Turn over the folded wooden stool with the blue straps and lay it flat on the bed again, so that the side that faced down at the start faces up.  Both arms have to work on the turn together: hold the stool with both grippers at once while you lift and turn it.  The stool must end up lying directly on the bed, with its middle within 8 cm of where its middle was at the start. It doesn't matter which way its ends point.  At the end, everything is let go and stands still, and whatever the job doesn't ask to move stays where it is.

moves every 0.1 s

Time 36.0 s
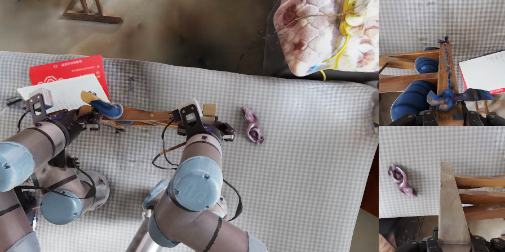C594 R501675251506594532401502512036 L419675257506595532401502512034

R499500485467501503490 L499496487467501504490
R500505487467501504490 L500501490467501504490
R500511491469501504490 L500507494469500503490
R501516494471500503490 L501512497471500503490
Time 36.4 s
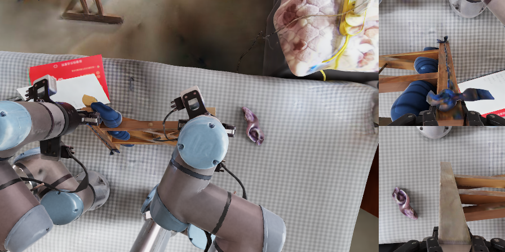C594 R501676248503600506401502512036 L419675254502600505401501512034

R501519497474500503490 L501516500474500502490
R501521499477500503490 L501519502477500502490
R501522501479500502490 L501520504479500502490
R502522502481501502490 L502521505481500502490
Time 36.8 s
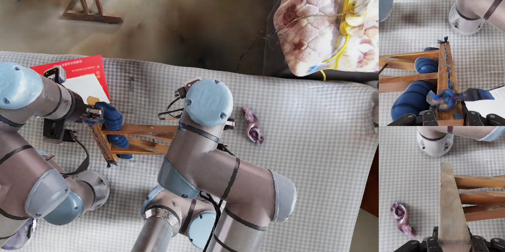C594 R501681247500599485401502512036 L419679254500599485401502512034

R502522503483501502490 L502521506483500502490
R502523504484501502490 L502521507484500502490
R502523505485500502490 L501521508485500501490
R502523506486500501490 L501522508486501501490
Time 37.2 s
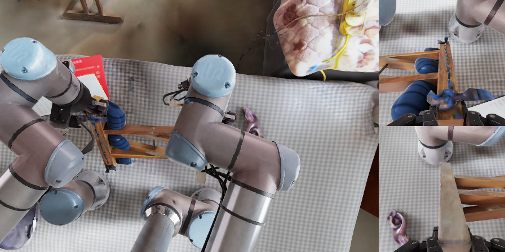C594 R501687248498596472401501512036 L419685256498596472401501512034

R502523506487500501490 L501522508487501501490
R502522506488500501490 L501522508488501501490
R502522507489500501490 L501522508489500501490
R502522507489500501490 L501522509489500501490
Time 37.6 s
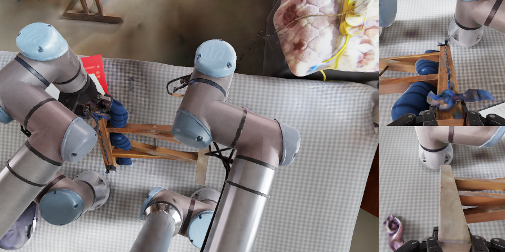C594 R501692250497592462401501512036 L420690258497592462401502512034

R502522507490500501490 L501522509490500501490
R502523507490500501490 L501522509490500501490
R502523508491501501490 L501522509490500501490
R502523508491501501490 L501522509490500501490
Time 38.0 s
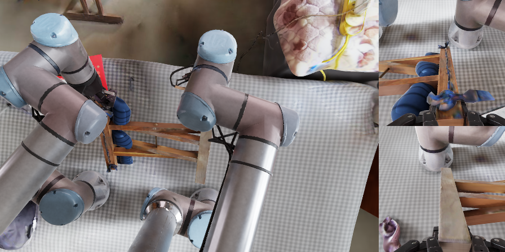C594 R502698251496589454401501512036 L420695259496589454401502512035

R502522508491501501490 L501522509491500501490
R503522508491500501490 L501522510491500501490
R503522508491500501490 L501522510491500501490
R503522508491500501490 L502523510491500501490
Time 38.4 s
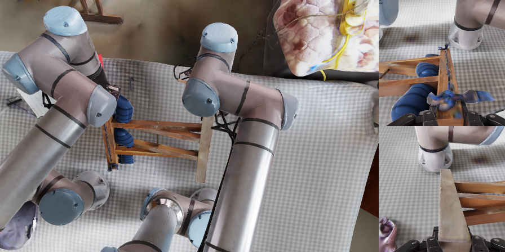C594 R502703253494585448401501513036 L420700262495585447401502512035

R502522508491500500490 L502523511492500501490
R502522509491500500490 L502523511492500501490
R502522509491500500490 L501522511492500501490
R502523509492500501490 L501522511492500501490
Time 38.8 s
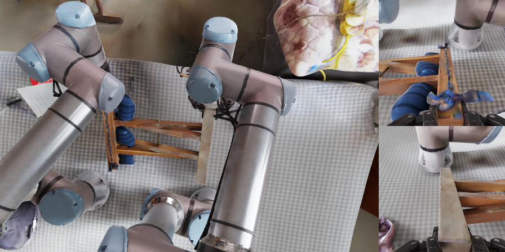C594 R502708255494581442401501513036 L421706264494581442401501512034

R502523509492500501490 L502522511492500501490
R502523509492500501490 L502522511492500501490
R502523509492500501490 L502522511492500501490
R502522509491500501490 L502522511492500501490
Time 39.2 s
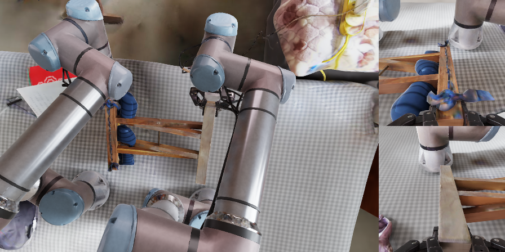C594 R503714257493577437401501513036 L421711266493577436401501512034

R502522509491500501490 L501522511492500501490
R502522508491500501490 L501522511492500501490
R502523508491500501490 L501522510491500501490
R502523508491500501490 L501523510491500501490
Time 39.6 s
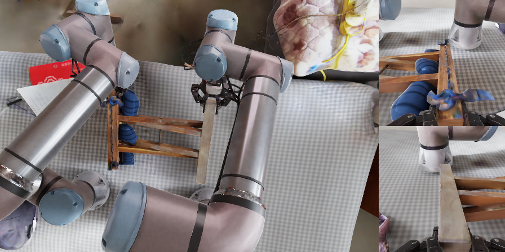C594 R503719259492572431401501513036 L422716269492572431401501512034

R502523508491500501490 L501523510491500501490
R502522507492500501490 L501522510491500500490
R502517506493500500490 L501518508493500500490
R502516505494500500490 L501517507494500500490
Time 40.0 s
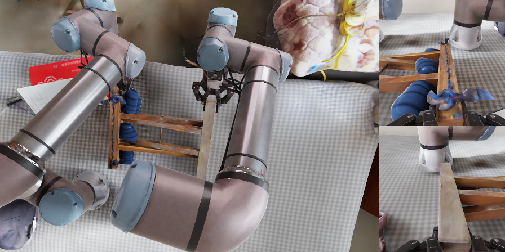C594 R504724261491567427401501513036 L422721271492567426401501512034

R502516505494500500490 L501516506494500500490
R502515505494500500490 L501514506494500501490
R501514504494500501490 L500514506494500501490
R501514504494500501490 L500513505494500501490
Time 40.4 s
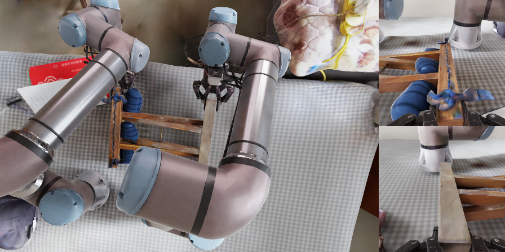C594 R504728262491564423401501513036 L422725272491563423401501512034

R501513504494500501490 L500513505495500500490
R501512503495500500490 L500512505495500500490
R501511503495500500490 L500511504496500500490
R501510503496500500490 L500510504496500500490
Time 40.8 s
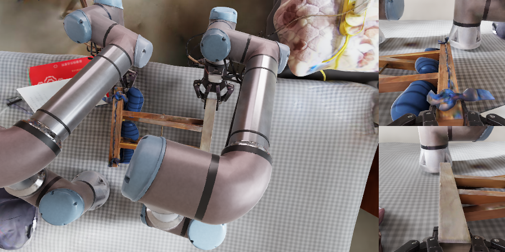C594 R504731262490560421401501513036 L423727273491560421401501512034

R501509503496500500490 L500510503496500500490
R501508502496500500490 L500509503496500500490
R501508502497500500490 L500508503497500500490
R501507502497500500490 L500507503497500500490
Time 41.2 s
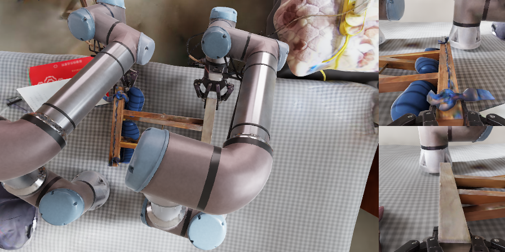C594 R504733263490558419401501513036 L423730273491558419401501512034

R501506502 L500506502
R501506502 L500506502498500500490
R501505502498499500490 L500505502
R501505502 L500505502498500500490
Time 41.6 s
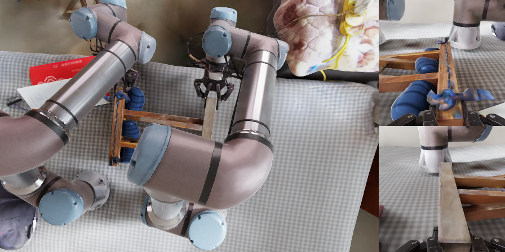C594 R504734263490556418401501513036 L423731274490556418401501512034

R501505502498499500490 L500505502
R501504501 L500505502498500500490
R501504501498500500490 L500504502
R501504501 L500504502498500500490
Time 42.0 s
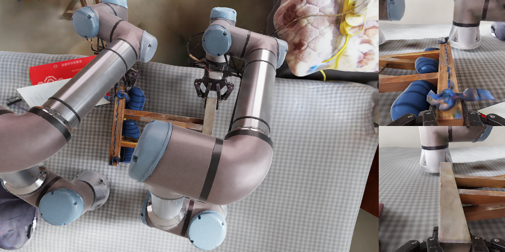C594 R504735263490555417401501513036 L423732274490555417401501512034

R501504501 L500504501
R500504501498500500490 L499505501498500500490
R500505501 L499505501
R501505501498500500490 L500505502498500500490
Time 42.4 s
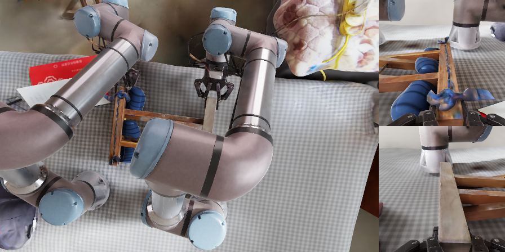C594 R504736263490554417401501513036 L423733274490554416401501513034

R501504502 L500504502
R501503501 L500503502
R500502501 L499502501
hold
